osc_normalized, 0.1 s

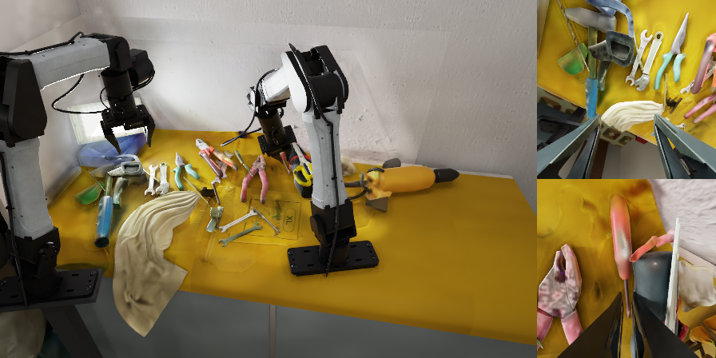R 371 -257 32, 20 -28 -94, 4 -95 29, 15. L 292 140 164, -1 0 -100, 34 -94 -1, 70. Camera -552 -95 696, 78 -10 -62, -13 -99 0

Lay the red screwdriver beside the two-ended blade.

[0.005, -0.004, -0.015, 0.000, 0.000, 0.000, 0.72, 0.000, 0.000, 0.000, 0.000, 0.000, 0.000, -0.45]
